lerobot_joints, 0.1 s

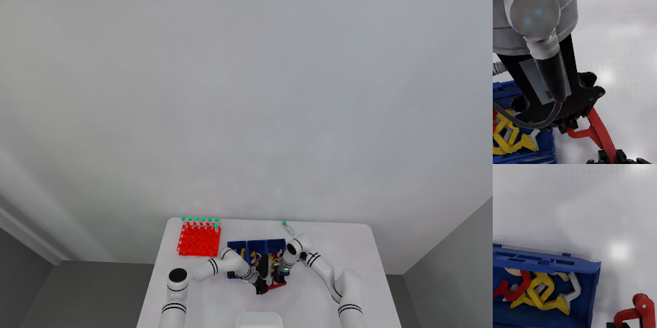R joints 61 102 -118 -51 67 79 115, 374 -90 70, -5 20 -98, -98 -18 2, 7. L joints -70 -100 -33 -57 -99 53 233, 332 -39 73, -5 -43 -90, -99 14 -1, 12. Camera -58 28 1317, 68 1 -73, -1 -100 -2
{"right_j1.pos": 60.5, "right_j2.pos": 101.7, "right_j3.pos": -118.2, "right_j4.pos": -51.5, "right_j5.pos": 66.7, "right_j6.pos": 79.3, "right_j7.pos": 114.8, "right_grip.pos": 11, "left_j1.pos": -69.9, "left_j2.pos": -100.4, "left_j3.pos": -33.2, "left_j4.pos": -57.2, "left_j5.pos": -99.3, "left_j6.pos": 52.5, "left_j7.pos": 233.2, "left_grip.pos": 19}

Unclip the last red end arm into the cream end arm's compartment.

{"right_j1.pos": 61.5, "right_j2.pos": 101.6, "right_j3.pos": -118.0, "right_j4.pos": -49.2, "right_j5.pos": 66.2, "right_j6.pos": 78.3, "right_j7.pos": 115.7, "right_grip.pos": 0, "left_j1.pos": -69.9, "left_j2.pos": -100.5, "left_j3.pos": -33.3, "left_j4.pos": -56.9, "left_j5.pos": -99.6, "left_j6.pos": 52.9, "left_j7.pos": 233.6, "left_grip.pos": 0}
